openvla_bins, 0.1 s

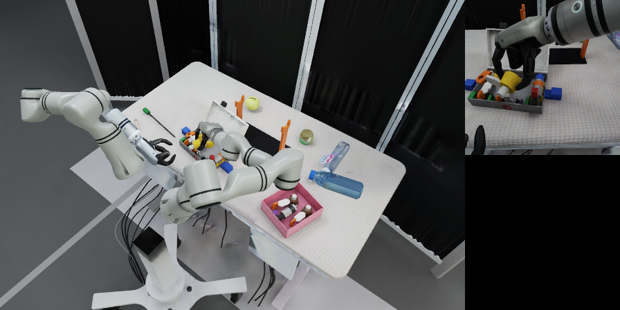R -135 -39 1355, -67 61 43, -22 -71 67, 39, tips -18 94 114, -33 127 135, -29 87 77, -41 86 60, -60 81 54. L -228 -20 1316, 65 -11 75, 28 95 -10, 37, tips 18 92 115, 42 122 140, 36 84 80, 49 85 63, 64 81 53. Camera 1150, 0 -64 -77

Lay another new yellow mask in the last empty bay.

122 129 130 127 124 125 0 128 128 128 128 128 128 128 128 128 128 128 128 128 128 128 130 128 131 130 130 128 111 128 128 128 128 128 128 128 128 128 128 128 128 128 128 128
